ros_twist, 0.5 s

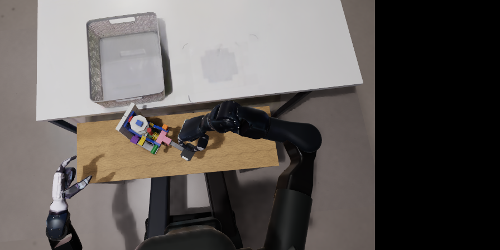R 320 -50 173, -75 23 -61, 44 87 -21, 0, tips -53 97 156, -57 123 167, -48 91 112, -66 101 104, -85 106 97. L 322 307 183, 40 -91 8, 85 40 34, 69, tips -5 80 163, -6 166 169, 13 109 112, 26 107 111, 47 108 113. Camera 208 -24 1061, 22 -3 -97, -16 -99 -1

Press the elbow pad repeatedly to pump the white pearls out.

right_twist: {linear: {x: -0.004, y: 0.002, z: -0.028}, angular: {x: -0.04, y: 0.00, z: 0.03}}
right_gripper: {position: 0.000}
right_thumb: {thumb_x: 0.000, thumb_y: 0.000, thumb_z: 0.000}
right_index: {index_x: 0.000, index_y: 0.000, index_z: 0.000}
right_middle: {middle_x: 0.000, middle_y: 0.000, middle_z: 0.000}
right_ring: {ring_x: 0.000, ring_y: 0.000, ring_z: 0.000}
right_little: {little_x: 0.000, little_y: 0.000, little_z: 0.000}
left_twist: {linear: {x: 0.000, y: 0.000, z: 0.000}, angular: {x: 0.00, y: 0.00, z: 0.00}}
left_gripper: {position: 0.072}
left_thumb: {thumb_x: 0.000, thumb_y: 0.000, thumb_z: 0.000}
left_index: {index_x: 0.000, index_y: 0.000, index_z: 0.000}
left_middle: {middle_x: 0.000, middle_y: 0.000, middle_z: 0.000}
left_ring: {ring_x: 0.000, ring_y: 0.000, ring_z: 0.000}
left_little: {little_x: 0.000, little_y: 0.000, little_z: 0.000}
